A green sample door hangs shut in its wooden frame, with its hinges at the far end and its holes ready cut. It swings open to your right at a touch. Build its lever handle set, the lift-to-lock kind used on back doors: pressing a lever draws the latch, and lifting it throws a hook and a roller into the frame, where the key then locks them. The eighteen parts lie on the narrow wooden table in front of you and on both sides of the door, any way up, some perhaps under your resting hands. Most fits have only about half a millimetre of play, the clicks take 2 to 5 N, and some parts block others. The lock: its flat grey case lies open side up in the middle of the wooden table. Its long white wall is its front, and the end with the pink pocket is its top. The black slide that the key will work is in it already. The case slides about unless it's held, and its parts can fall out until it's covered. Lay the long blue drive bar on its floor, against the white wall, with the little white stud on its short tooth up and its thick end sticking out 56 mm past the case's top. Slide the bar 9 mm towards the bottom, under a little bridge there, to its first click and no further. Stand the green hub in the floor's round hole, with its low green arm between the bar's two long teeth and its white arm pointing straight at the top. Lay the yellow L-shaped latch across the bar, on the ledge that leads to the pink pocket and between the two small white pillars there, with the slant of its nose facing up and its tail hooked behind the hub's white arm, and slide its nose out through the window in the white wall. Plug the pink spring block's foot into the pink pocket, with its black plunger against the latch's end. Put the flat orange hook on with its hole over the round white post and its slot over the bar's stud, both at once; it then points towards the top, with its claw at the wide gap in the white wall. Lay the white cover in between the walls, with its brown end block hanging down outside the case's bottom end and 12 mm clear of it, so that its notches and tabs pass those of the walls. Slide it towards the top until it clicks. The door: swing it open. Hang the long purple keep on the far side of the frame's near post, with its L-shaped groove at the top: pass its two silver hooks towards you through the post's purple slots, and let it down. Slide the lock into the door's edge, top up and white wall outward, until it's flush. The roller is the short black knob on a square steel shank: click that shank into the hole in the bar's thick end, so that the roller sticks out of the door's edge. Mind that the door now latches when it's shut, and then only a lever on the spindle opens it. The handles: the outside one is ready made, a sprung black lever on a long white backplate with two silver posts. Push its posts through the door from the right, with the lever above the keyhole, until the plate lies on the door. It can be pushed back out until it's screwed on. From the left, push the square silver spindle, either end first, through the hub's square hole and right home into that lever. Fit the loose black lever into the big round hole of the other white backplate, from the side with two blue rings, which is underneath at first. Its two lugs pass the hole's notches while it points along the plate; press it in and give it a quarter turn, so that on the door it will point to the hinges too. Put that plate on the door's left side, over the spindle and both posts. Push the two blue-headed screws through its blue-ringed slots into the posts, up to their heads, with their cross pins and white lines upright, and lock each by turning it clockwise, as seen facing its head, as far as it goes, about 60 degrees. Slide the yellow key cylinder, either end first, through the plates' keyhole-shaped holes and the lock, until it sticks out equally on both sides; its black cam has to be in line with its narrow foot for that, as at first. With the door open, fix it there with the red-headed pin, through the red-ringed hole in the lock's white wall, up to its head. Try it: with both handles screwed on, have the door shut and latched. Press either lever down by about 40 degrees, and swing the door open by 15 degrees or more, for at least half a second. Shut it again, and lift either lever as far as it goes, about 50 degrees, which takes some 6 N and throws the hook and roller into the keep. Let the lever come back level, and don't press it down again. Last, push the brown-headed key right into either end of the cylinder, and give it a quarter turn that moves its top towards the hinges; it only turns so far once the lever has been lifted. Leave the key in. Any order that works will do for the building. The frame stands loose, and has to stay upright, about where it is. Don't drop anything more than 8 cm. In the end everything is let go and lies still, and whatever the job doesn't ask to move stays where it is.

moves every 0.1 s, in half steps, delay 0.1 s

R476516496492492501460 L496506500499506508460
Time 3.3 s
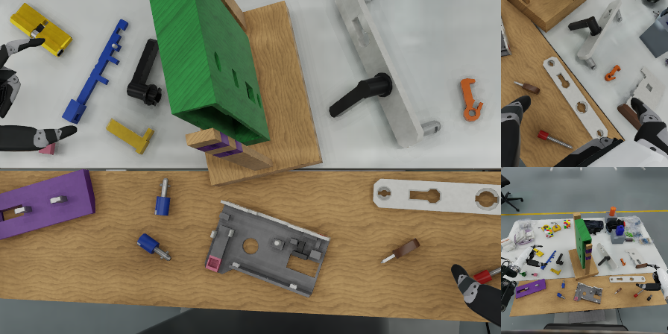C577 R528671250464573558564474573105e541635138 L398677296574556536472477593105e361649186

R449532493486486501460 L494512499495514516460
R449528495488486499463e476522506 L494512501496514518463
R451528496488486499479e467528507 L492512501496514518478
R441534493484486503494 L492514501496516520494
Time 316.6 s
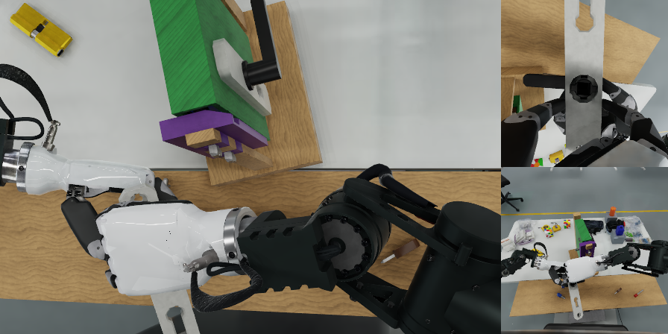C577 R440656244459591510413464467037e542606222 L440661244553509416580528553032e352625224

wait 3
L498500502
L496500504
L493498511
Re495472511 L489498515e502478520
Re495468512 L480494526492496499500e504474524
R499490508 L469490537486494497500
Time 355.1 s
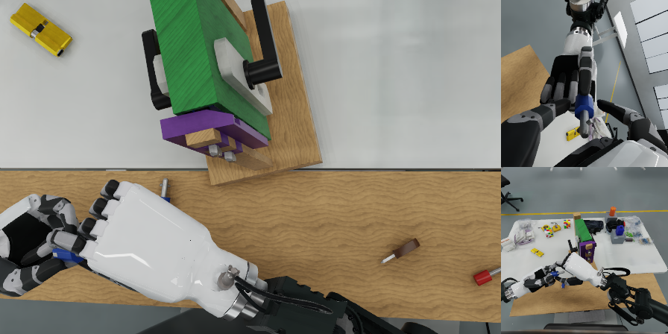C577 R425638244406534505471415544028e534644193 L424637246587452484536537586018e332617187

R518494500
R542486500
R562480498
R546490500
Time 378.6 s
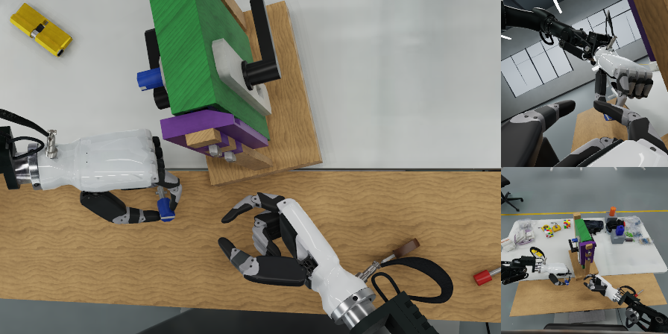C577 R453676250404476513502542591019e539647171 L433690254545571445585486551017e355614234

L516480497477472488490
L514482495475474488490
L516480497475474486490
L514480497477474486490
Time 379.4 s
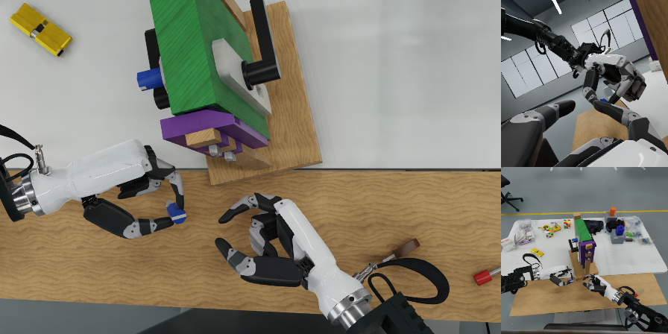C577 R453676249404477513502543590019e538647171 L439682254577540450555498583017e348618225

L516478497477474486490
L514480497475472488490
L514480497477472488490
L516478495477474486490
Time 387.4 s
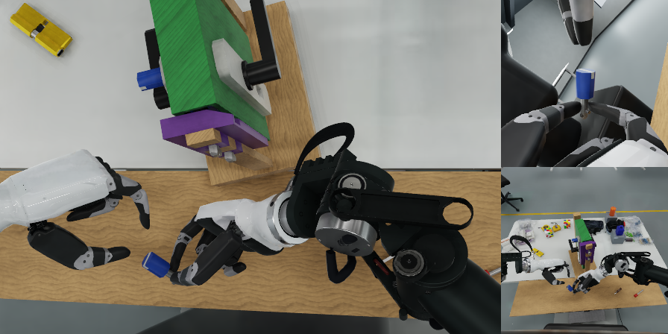C577 R439671237425502434459578548007e535624218 L435658247552570450562509578029e337599218

L500484498520526518500
Re502468520 L503496494513516511500
Re502462524 L507506491507508505500
R503490516 L507512489502506504500
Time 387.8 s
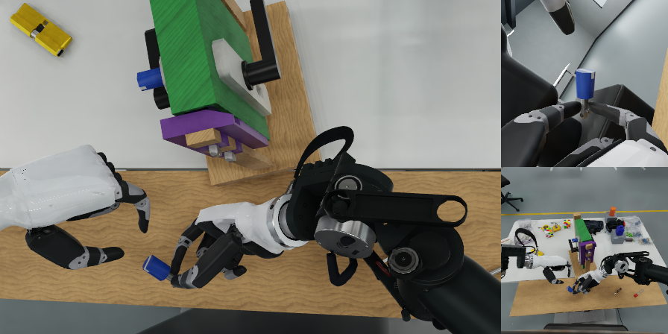C577 R439671237424502434460577549007e535622219 L435658246538579452571509570029e338597221

L505510491
R502504496 L503510492502504502500
R500502496e498466520 L503510492
Re498462522 L505508491502502502500
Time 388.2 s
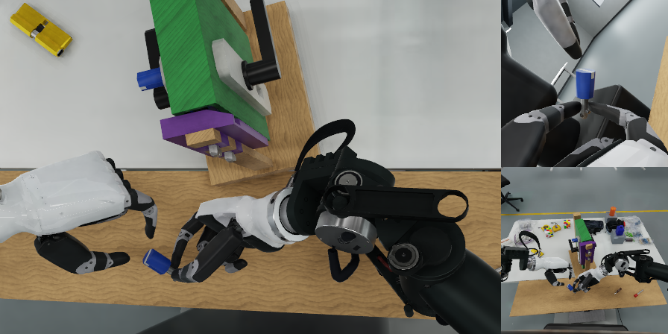C577 R440672236425501434460578547007e535619221 L436660244536580452573508568029e339598222

R501492512 L503510492502504502500
R502504500 L503506494
R502504498
R502504498
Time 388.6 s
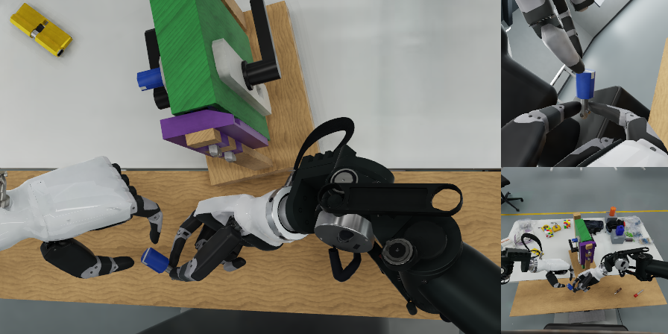C577 R440672237425502434460578549007e535616222 L437661243534581452574508567029e339599222

hold
hold
hold
hold
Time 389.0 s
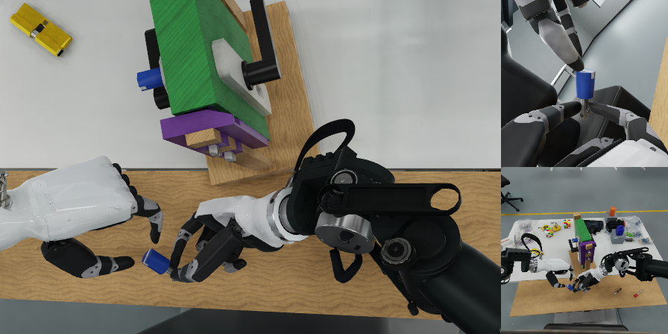C577 R440671237424502434460578549007e535616223 L437661243535581452574508567029e339599223

hold
L504508496
L505514491498500502500
L503514492
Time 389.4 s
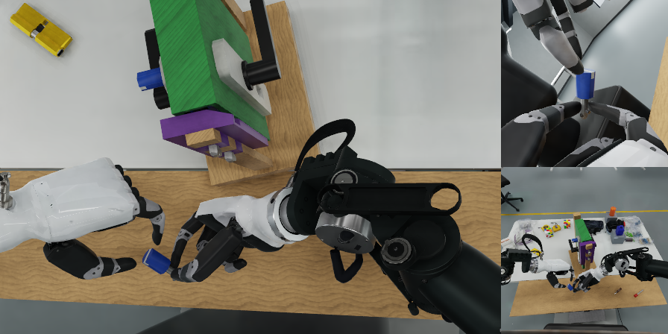C577 R440671237424502435460578549007e535616223 L437662243534581452574509567029e340600223

L503512492
L503512494
L503512492
L503510492
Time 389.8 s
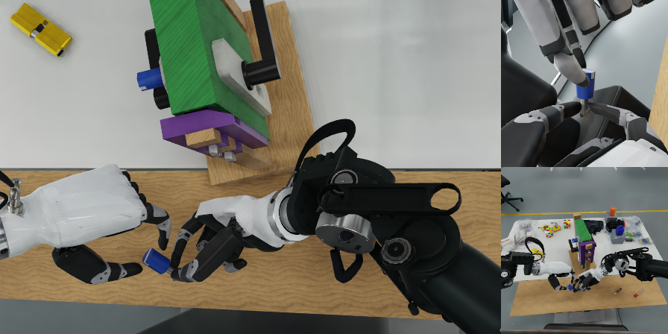C577 R440671237424502435460578549007e535616223 L438665241534581452574509567029e340601223

L503508494498500500484
L502504498500500500484
L500502500500500500477
L500502500500500500485
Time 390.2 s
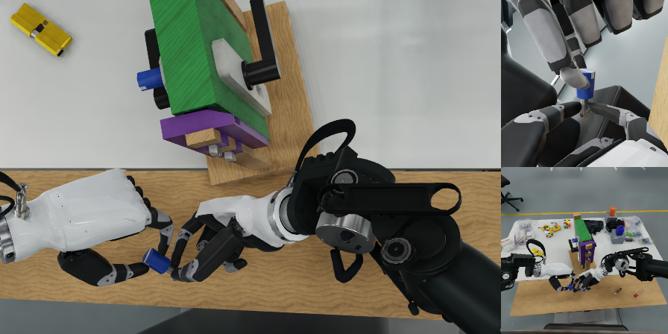C577 R440671237424502435460578549007e535616223 L438666240534580451574510567018e341602224

L500500500500500500488
L500500500500500500488
L500500500500500500488
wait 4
R500500500500500500524
R500500500500500500524
R500500500500500500512
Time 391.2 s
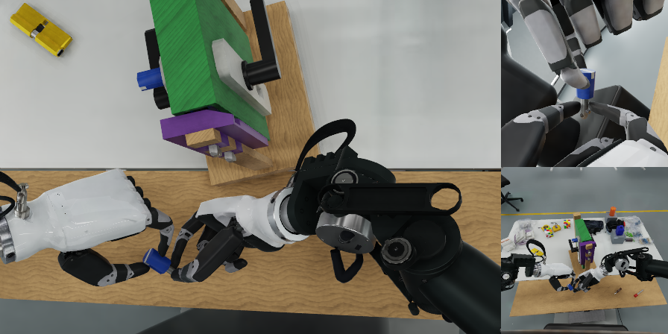C577 R440672237424502435460578549017e535616223 L438666240534580451574510567018e341602224

R500500500500500500505
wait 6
R502500502
R504500504
R509500509
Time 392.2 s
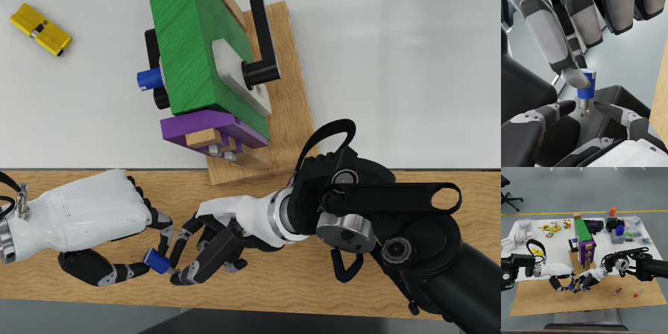C577 R440672237425502434460578549018e535615223 L438666240534580451574510567017e341602224

R513500513e501482508
R534498525506498497500e507472507
R554492539512496497500
R550490518524494496513 L497508516490488497490
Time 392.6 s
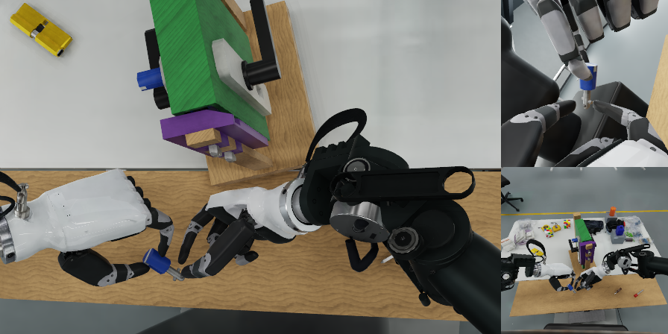C577 R446671241426505433459576550018e537612223 L438666240534580451574510567017e341602223

R535490489532490495513 L495516531479476492490
R524488480534486495508 L493522537475472490490
R523494488534488495505 L493524537475474490490
R520496494534488495500 L495522537475474492490
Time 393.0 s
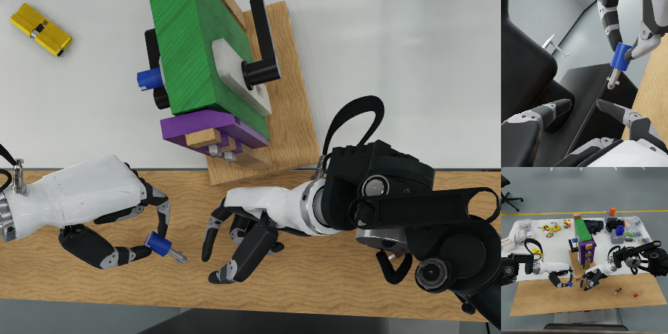C577 R452670239433525430457564564028e543607221 L437669247548569446562518577017e341605223

R520500496534488495500 L495522537475472492490
R518502498534486495500 L493522537475472490490
R518504498532486495500 L493522537475472490490
R516504501532488495500 L493524537475474492490
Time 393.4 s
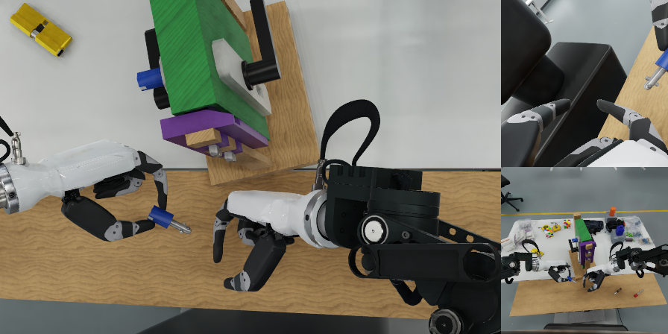C577 R455670238442545432452548573028e547603219 L436673256564554446546529584017e342609223

R516506503534488495500 L495522535475474492490
R516506503534486495500 L495522535475472490490
R516506503534486495500 L493524535475472490490
R514506503534486495500 L493524535475474492490
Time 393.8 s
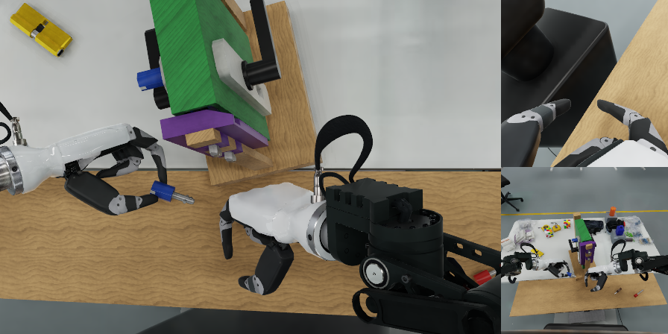C577 R459672239450564441446530578028e550601217 L435678264578540451532542585017e344613224

R514508503532488495500 L495522535475474492490
R516508503532488495500 L495522535475474492490
R516508503532486495500 L493524535475472492490
R514508501532486495500 L493524535475472490490
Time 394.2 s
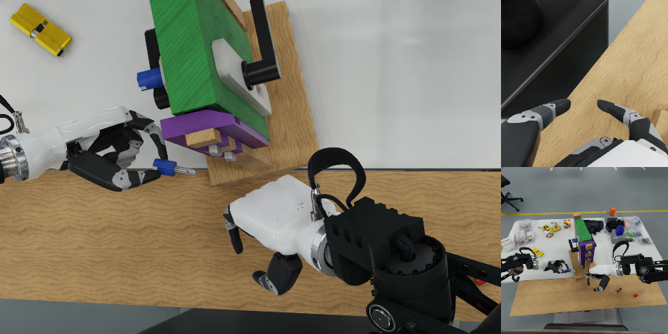C577 R462674241459579454438513578028e552600215 L434682272589526462519556581017e347618224

R514508501534488495500 L493524535475474490490
R516508501532488495500 L493524535475474492490
R516510501532486495500 L495522535475474492490
R516510503532488495500e514510483 L499522532477474492490
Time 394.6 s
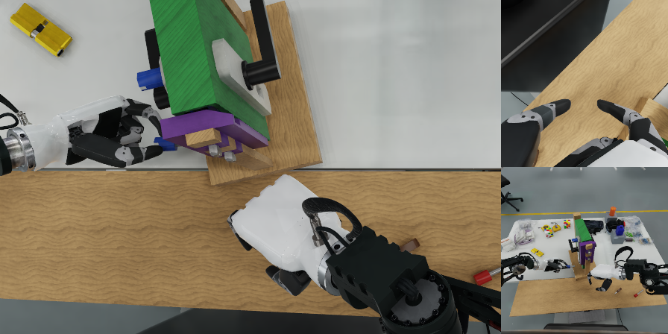C577 R465675242466590473430496572028e554599213 L432686280596514477508569572017e351622225

R514508501526490496500e512512483 L501520528479478492490
R510508497516494497500 L500516520484484495490
R506504497506498499500 L507508511492492499490
L515504507
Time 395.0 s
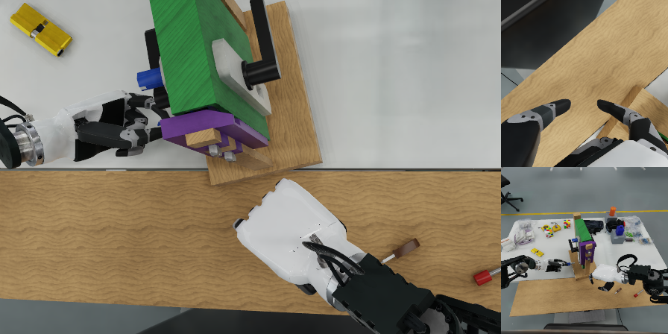C577 R466676242469594484426488567028e556600211 L432689284599508487502576564017e354625226

L517502507
L512500505498498498490
L512500503
L510502503
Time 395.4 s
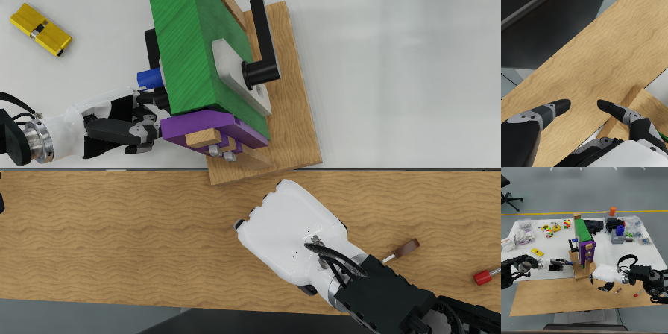C577 R467676242469594484427488567028e556600211 L435690285599507488503577564017e356626227

L511502505
L511502505498498500490
L506500501
hold
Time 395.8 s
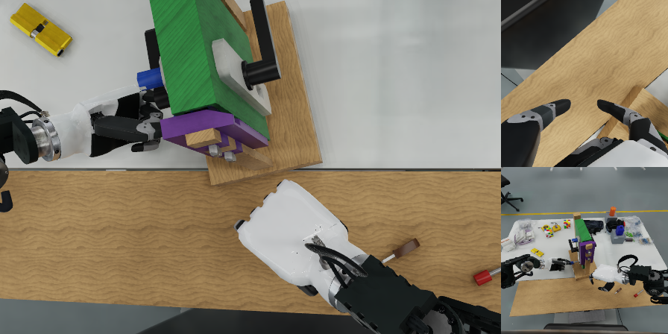C577 R467676242469594484427488567028e556600211 L437690286599507489502577563017e357627227

hold
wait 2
L502500500500502502490
L502502502
L504502502
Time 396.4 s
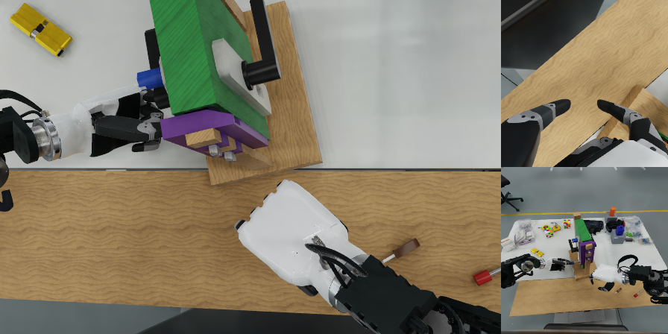C577 R467676242469594483427488567028e556600211 L437690286599507488502577563017e357627227

L504502500
L506502499
L506502499
L506502499
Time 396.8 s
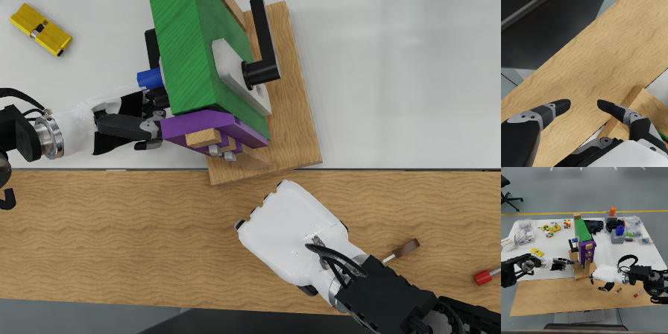C577 R467676242469594483427488567028e556600211 L438690287599507488502577563017e358627228

L504502500
L504502500
L504502500
L506502499
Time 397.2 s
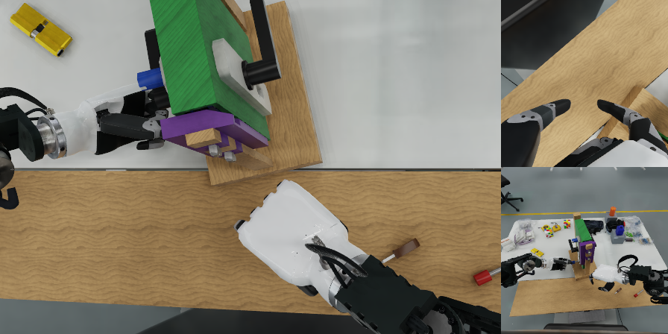C577 R467676242469594483427488567028e556600211 L439690287599507488502577563017e358627228

L508502501
L510502501
L512500501
L514500503
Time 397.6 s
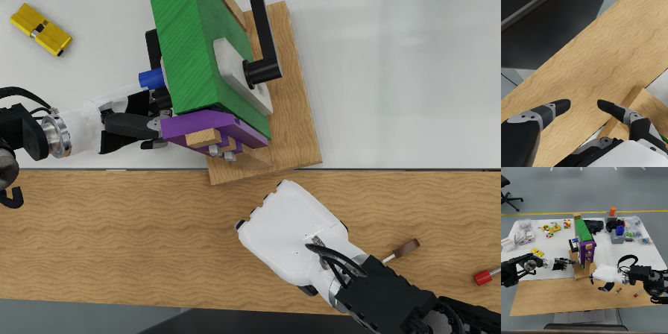C577 R467676242469594483427488567028e556600211 L441690287599508488502578563017e359627229

L516500503
L510500501
L508500501
L510500501
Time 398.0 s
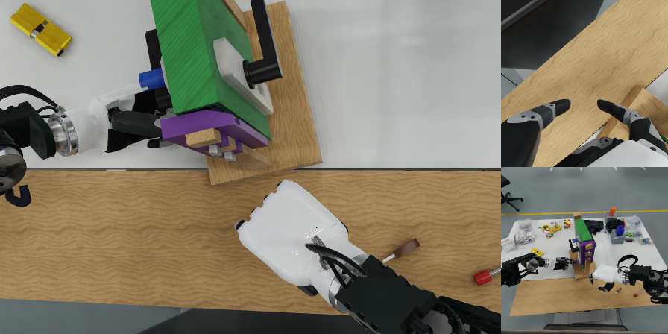C577 R467676242469594483427488567028e556600211 L443690287599508488502577563017e361628229

L510500501
L506500501
L504500500
L504500500
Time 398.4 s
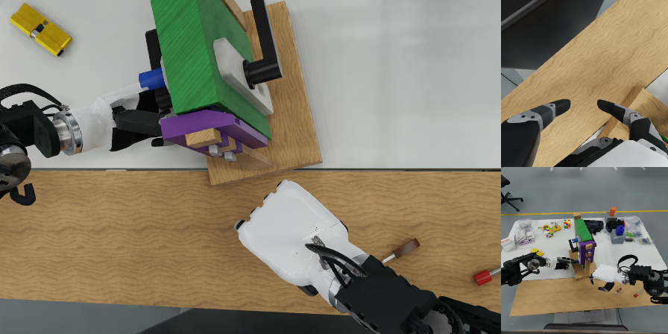C577 R467676242469594483427488567029e556600211 L444690288599507488502577563017e362628230

L506500499
L506500499
L506500499
L506500499
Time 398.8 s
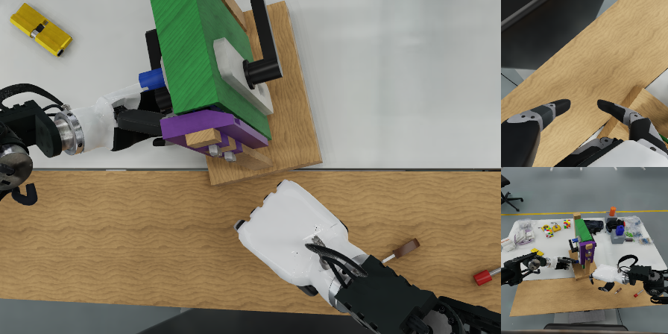C577 R467676242469594483427488567029e556600211 L445690288599508488502577563017e362628230

L506500499
L506500499
L506500499
L506500499
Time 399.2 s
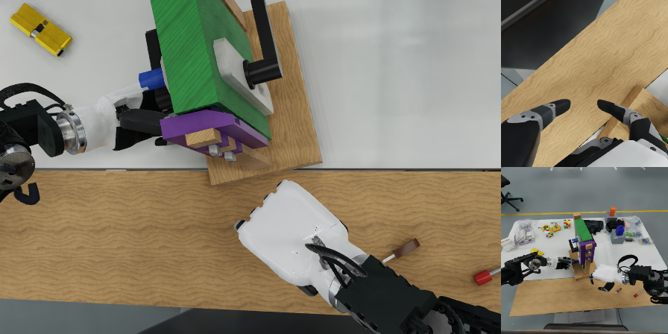C577 R467676242469594483427488567029e556600211 L445690288599508488502577563017e362628230

L506500499
L506500499
L500500500
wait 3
L502500500510500503490
L502500500518500504490
L502500500520500504490
L502500500522500504490
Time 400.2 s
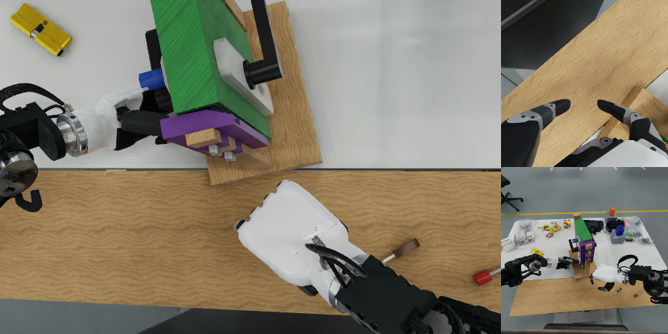C577 R467676242469594483427488567029e556600211 L445690288599512488500570571017e361628229

L502500500522498504490
L502500500522498504490
L502500500522500504490
L502498500523500506490
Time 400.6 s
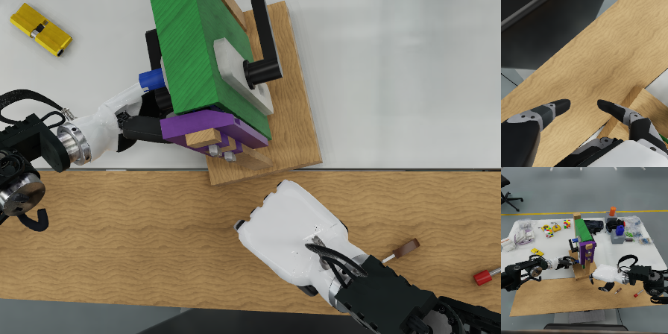C577 R467676242469594483427488567029e556600211 L445689288598516491498557582017e359629227

L500500500500500500490
L500500500500500500490
L500500500506500503490
L500498498
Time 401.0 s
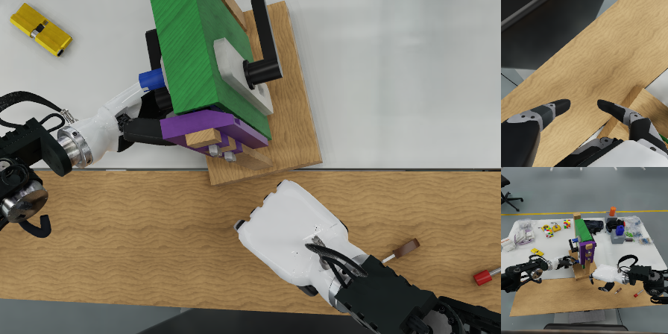C577 R467676242469594483427488567029e556600211 L445689288598518492497554584017e359629227

hold
hold
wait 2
L500500500510500501490
L500500500518500502490
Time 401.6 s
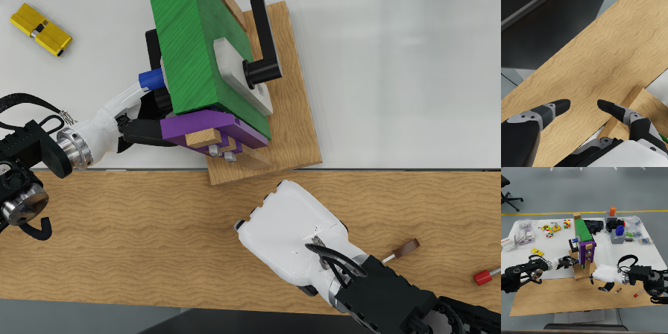C577 R467676242469594483427488567029e556600211 L445689288598520492496551586017e358629226

L500500498520500504490
L500500498522500504490
L500500498522500504490
L502500498520500504490
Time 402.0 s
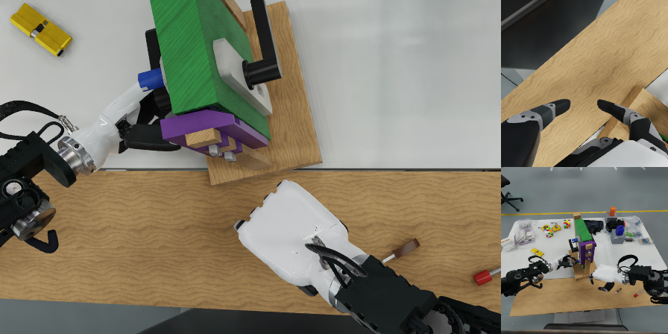C577 R467676242469594483427488567029e556600211 L445689287597524496495536593017e358631225

L502500498520500504490
L502500498522500504490
L502500498522500504490
L502500498520500504490
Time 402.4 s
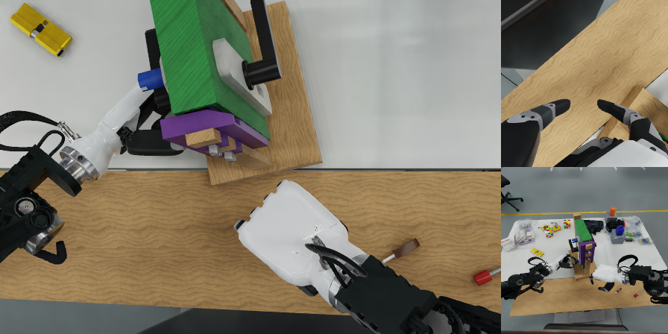C577 R467676242469594483427488567029e556600211 L445688287596528500494520598017e358632223

L502502498520500504490
L502502498522500504490
L500502498522500504490
L500502498520500504490
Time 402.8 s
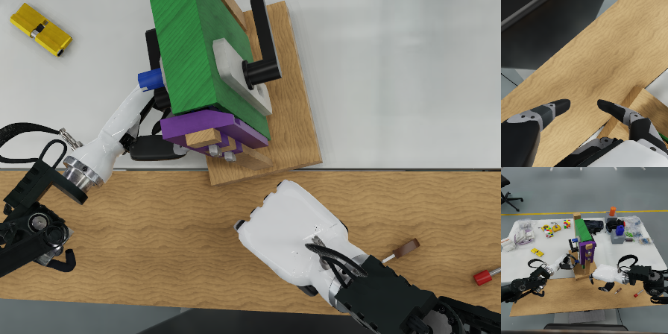C577 R467676242469594483427488567029e556600211 L445688287595530505494503600017e359634222

L502500498521500506490
L502502498523500506490
L502502498522500504490e510524479
L500502498522500504490e510526475
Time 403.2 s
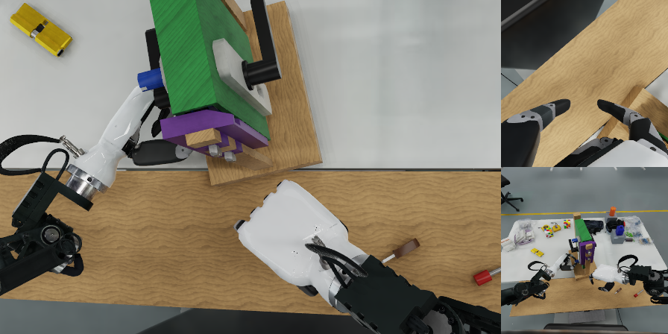C577 R467676242469594483427488567029e556600211 L446688286594533510494486599017e361637220

L500502498520500504490
L500502498520500504490
L502502498512500503490
hold
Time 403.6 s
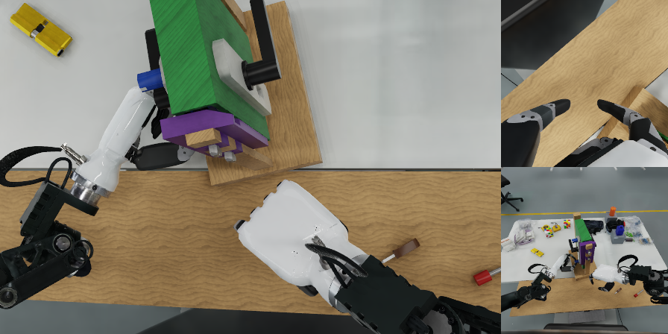C577 R467676242469594483427488567029e556600211 L445688286593534515494473596017e363640218

L500500500
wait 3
L500500500500500500520
L500500500500500500520
L500500500500500500510
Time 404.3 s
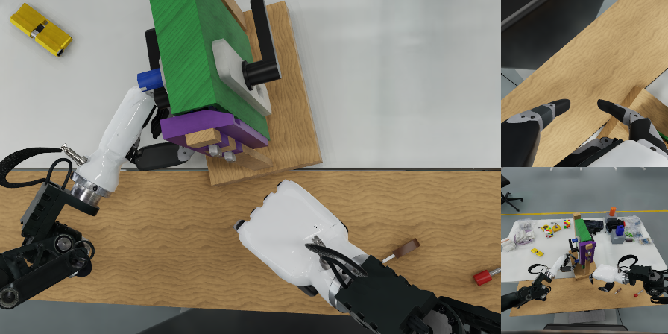C577 R467676242469594483427488567029e556600211 L445688286593534515494473596024e363640217

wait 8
L498500498
L494500499
L488502497
L482500496e488508477
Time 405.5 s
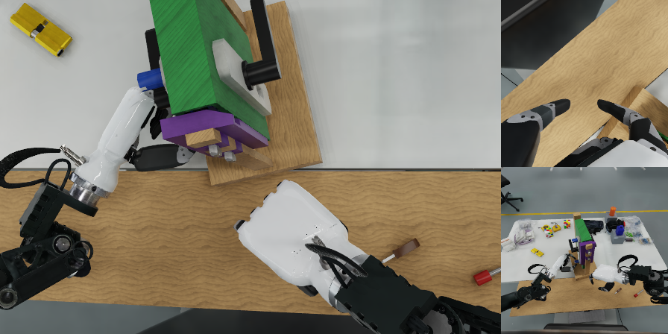C577 R467676242469594483427488567029e556600211 L444688286593534515495473596025e361640216

L458502500501502506500e472498474
L432506504501500512500
L450504505501500510500
L463504513504506520526
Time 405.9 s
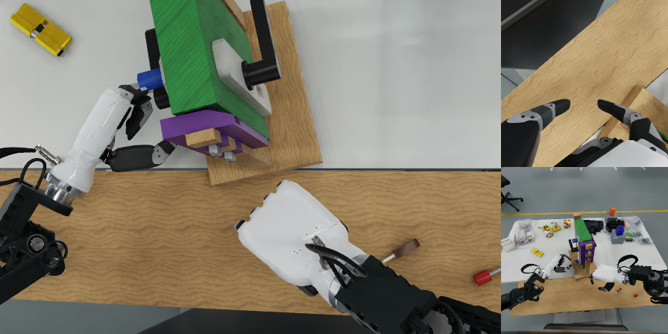C577 R467676242469594483427488567029e556600211 L435688286591539514497472596025e356638215

L456506526505510532526
L445504537507510535513e475466516
L447504535507510535505e479468514
L443506539505508536500
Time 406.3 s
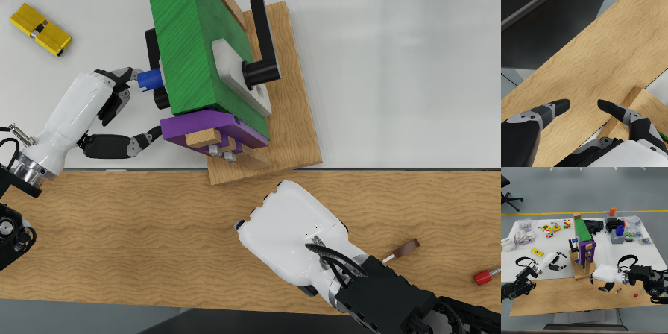C577 R467676242469594483427488567029e556600211 L426690291580559509512470595047e352631218

L445506537505510538500
L445504537507510535500
L445504537507510535500
L445506537507510537500
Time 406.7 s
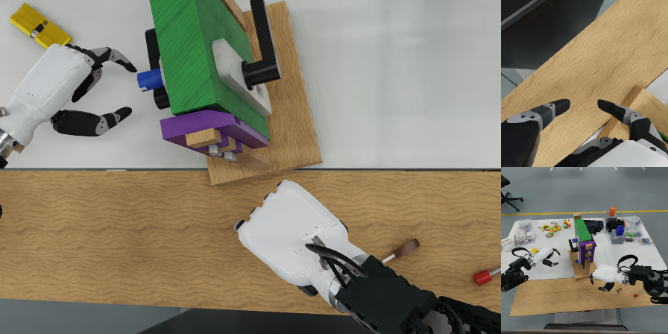C577 R467676242469594483427488567029e556600211 L415693297562578506527472592048e350624223

L447504537507510537500
L445506537507508535500
L445506537507508535500
L445506535505510536500
